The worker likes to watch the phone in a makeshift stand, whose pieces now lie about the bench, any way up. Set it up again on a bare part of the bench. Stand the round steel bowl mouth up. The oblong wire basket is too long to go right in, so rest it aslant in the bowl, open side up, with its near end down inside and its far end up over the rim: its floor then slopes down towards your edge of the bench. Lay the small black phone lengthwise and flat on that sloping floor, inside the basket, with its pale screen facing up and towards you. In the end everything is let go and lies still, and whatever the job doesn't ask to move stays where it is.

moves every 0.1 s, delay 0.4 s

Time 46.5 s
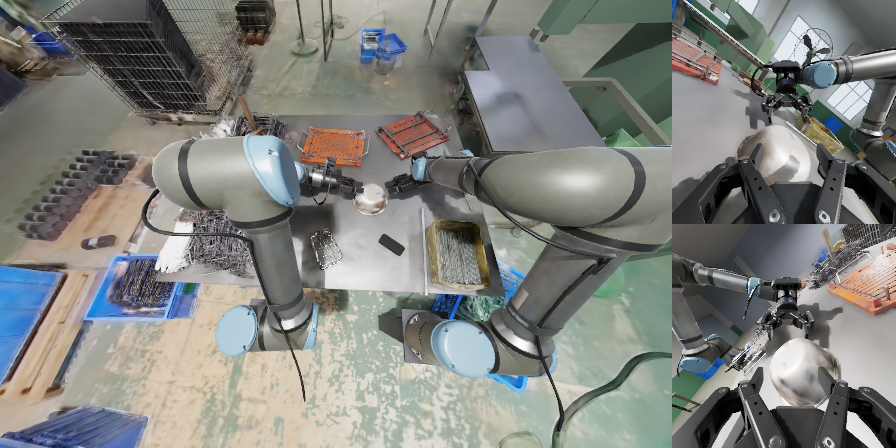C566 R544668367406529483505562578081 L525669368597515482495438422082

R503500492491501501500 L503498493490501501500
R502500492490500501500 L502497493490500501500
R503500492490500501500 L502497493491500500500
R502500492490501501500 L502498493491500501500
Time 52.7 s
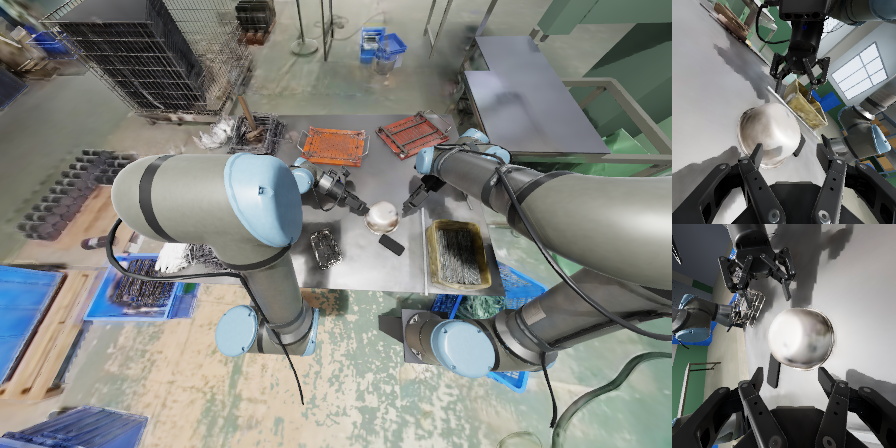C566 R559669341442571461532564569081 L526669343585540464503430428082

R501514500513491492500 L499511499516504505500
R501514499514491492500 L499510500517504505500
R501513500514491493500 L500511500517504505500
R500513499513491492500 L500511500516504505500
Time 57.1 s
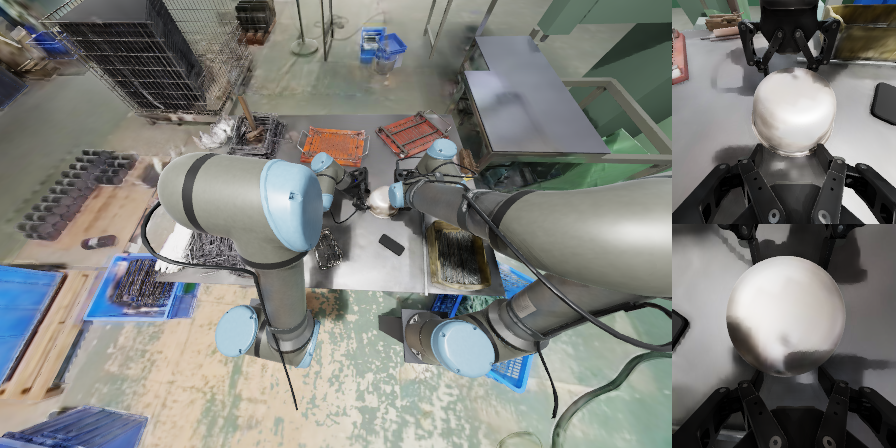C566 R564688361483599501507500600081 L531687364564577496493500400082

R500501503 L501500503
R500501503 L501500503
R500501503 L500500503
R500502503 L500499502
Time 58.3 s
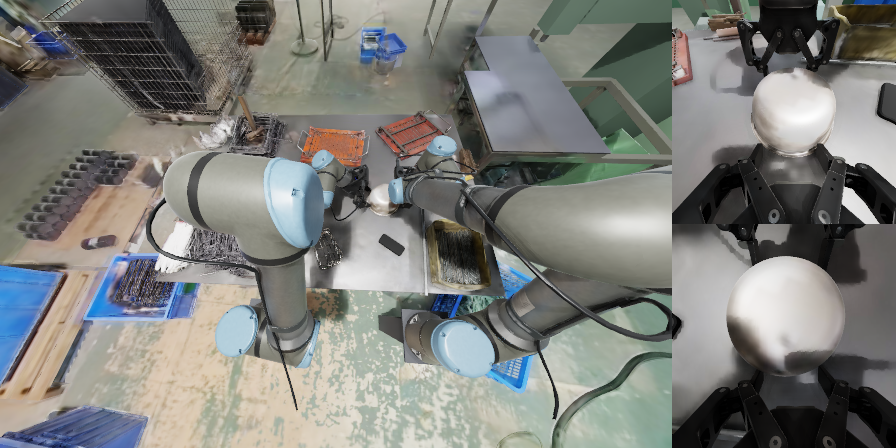C566 R565688364483599501507500600081 L532687367564577496493500400082

R506500498500500497500 L494499499
R508499497500500495500 L492498498
R506498497499500496500 L493497498
R504497497499500497481 L494497499500500500481
R504497498500500497481 L494497499500500500481
R504496499500500496482 L495497499500500500481
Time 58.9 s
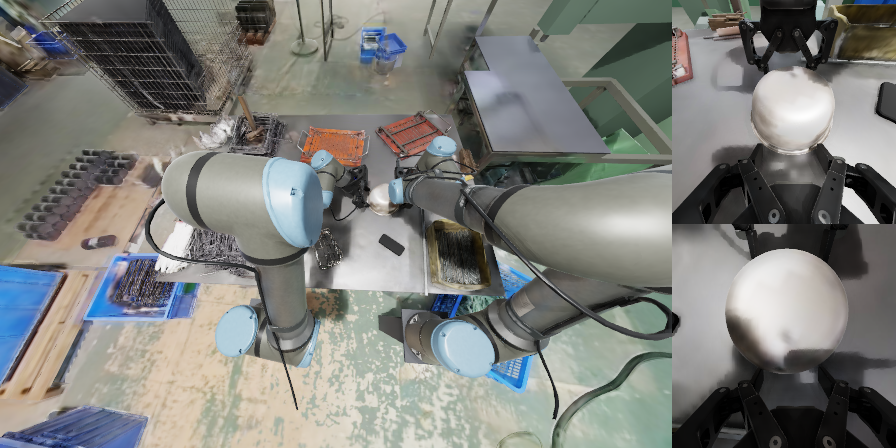C566 R566689364485599501507500600081 L531687366564577496493500400082

R503497498500500496500 L495496499
R502496498 L496497499
R502497499 L497497499
R501499500500500496482 L499498499500500500482
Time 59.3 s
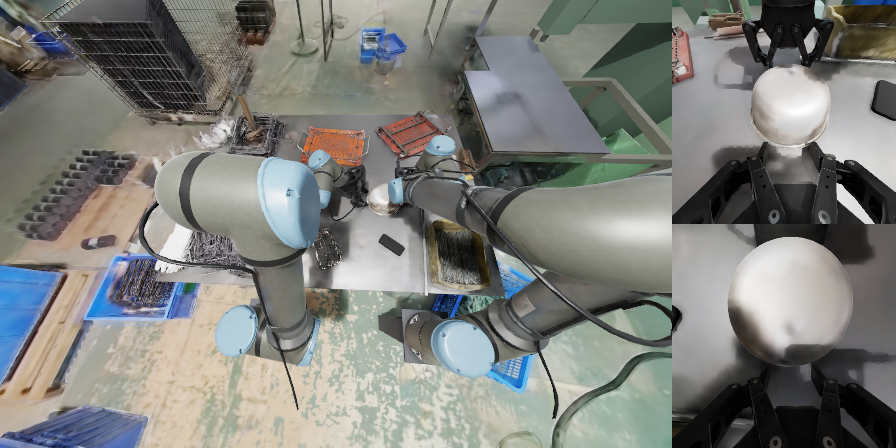C566 R568688363490599501507500600063 L528687366564577495493500400065

R502500500500500493482 L500497500500500500482
R501501500500500494483 L501498500500500500482
R500501500 L501498501
R499502500 L501499500
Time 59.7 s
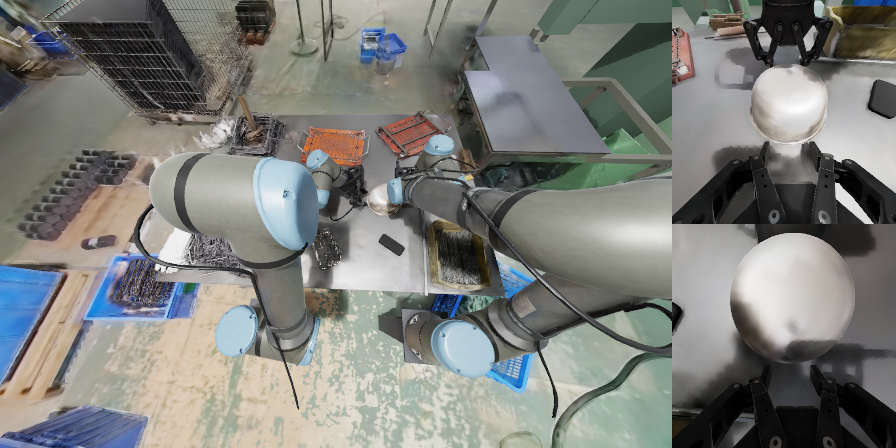C566 R569687363493600500507500600062 L527686365564577495493500400063

R499503500 L501499500
R499503500 L502500500
R499503500
R499504499 L502500500
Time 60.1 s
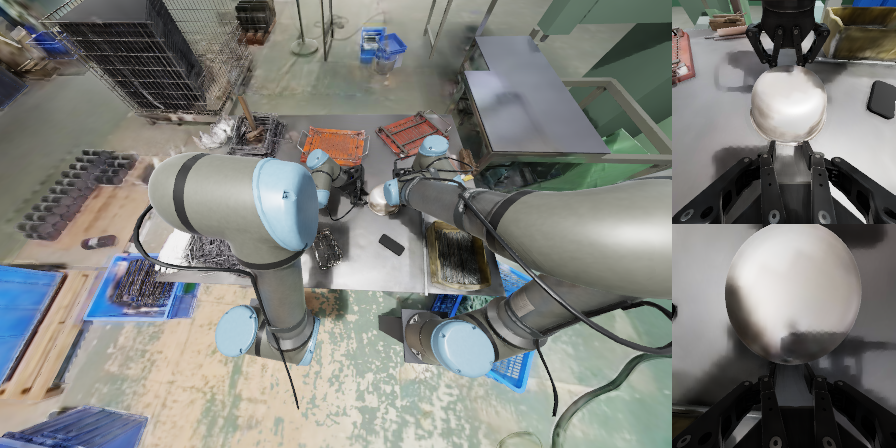C566 R569687363498600501507499600044 L527686365564577495493499400045

R500500500 L500500500
R500500500
R501495499
R500496500
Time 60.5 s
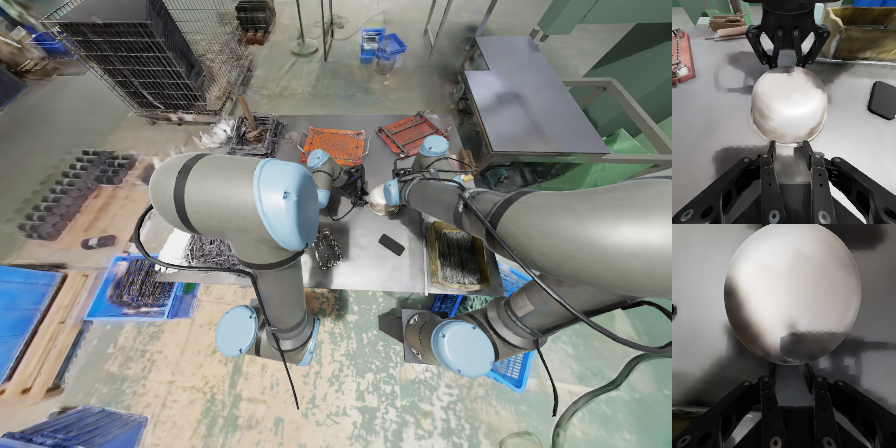C566 R569688363498600501507499600044 L528686365564577495493500400045

R500496500
hold
hold
R499499501
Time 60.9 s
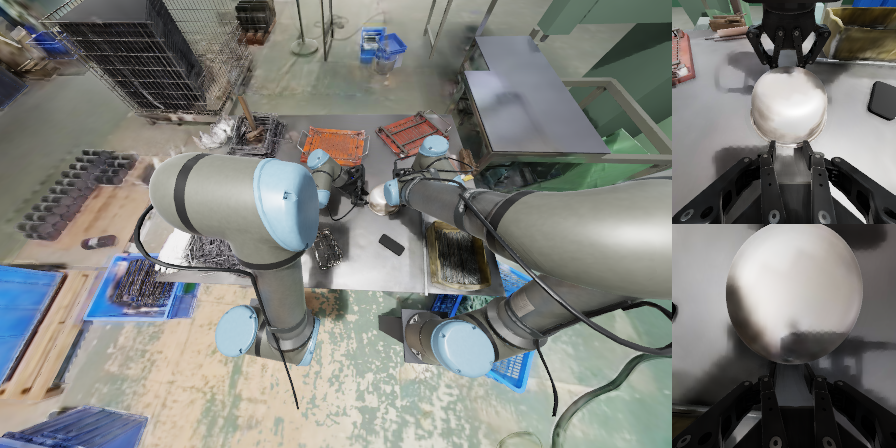C566 R570687362498600500507500600044 L528686365564577495493500400045

R498500501 L501500500
R498501501
R497501501
R498502501
R498502500
R499502500
R499502500
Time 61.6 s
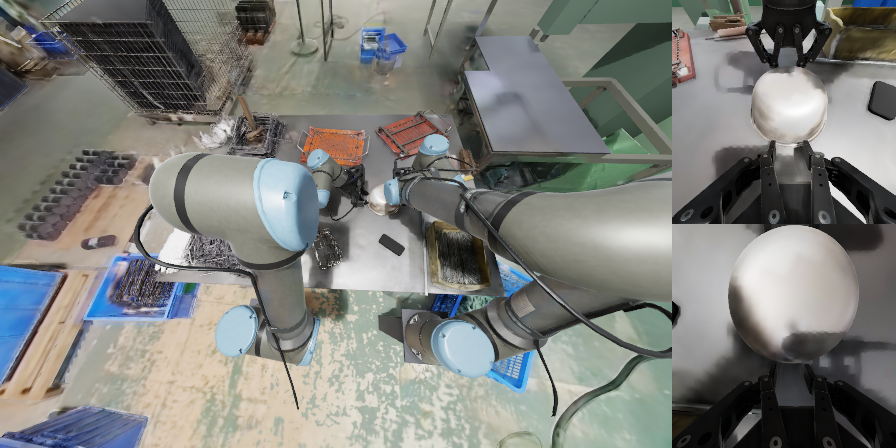C566 R569687362498600501507499600044 L528686366564577495493500400045

R499502500
R499502500
R499502500
R500502500
hold
R500500500499500500484
R500500500499500500484
R500500499499500500485
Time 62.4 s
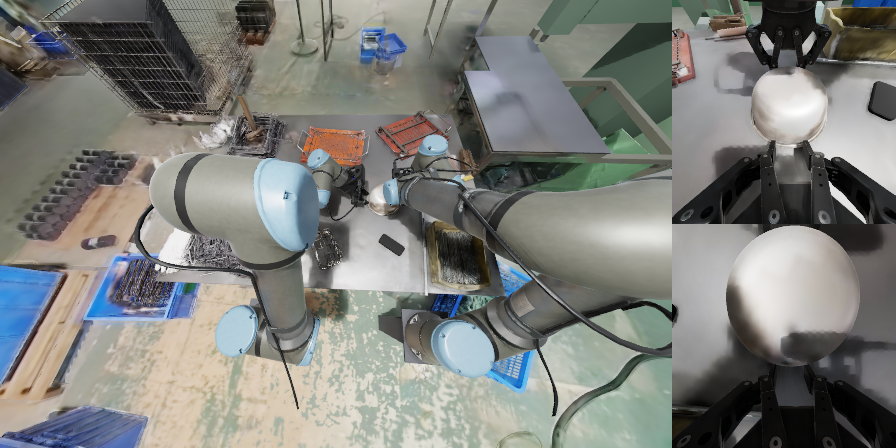C566 R569687363498600501507499600044 L528686366564577495493500400045

hold
hold
hold
hold
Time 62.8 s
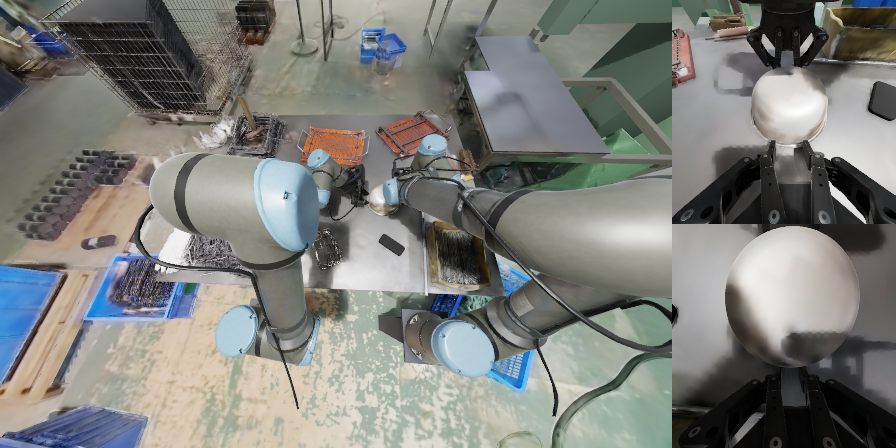C566 R569687363498600500507500600028 L528686366564577495493500400045

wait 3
L501501500
L501501499
L502500499
L502500499
L502500500
L502500500
hold
L502500500
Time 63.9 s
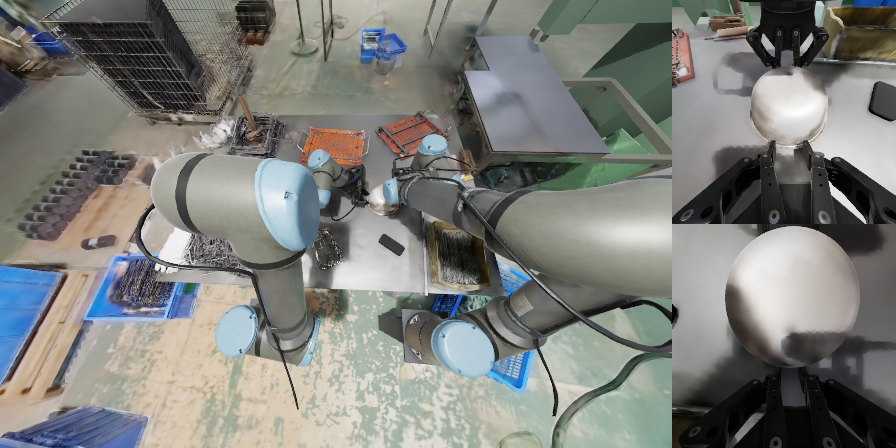C566 R569687363498600500507500600028 L529686365564577495493500400045

L502500500
L502500500
hold
L501500500
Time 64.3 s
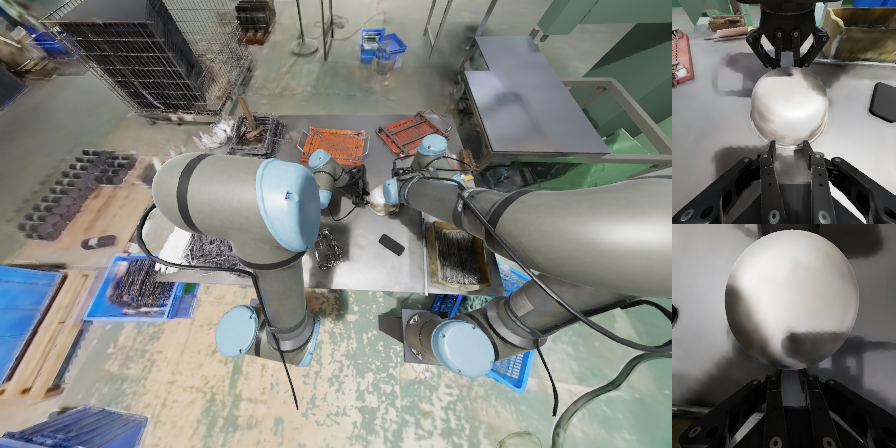C566 R569687363498600500507500600028 L529686365564577495493500400045

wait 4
R502499499500500502505 L500498499500500499505
R503497499500500503505 L499497500500500498505
R504496499501500506510 L498496500500501496509
R503495500501500509505 L497496503500501495505
R502496500502500512510 L498497503499502493509
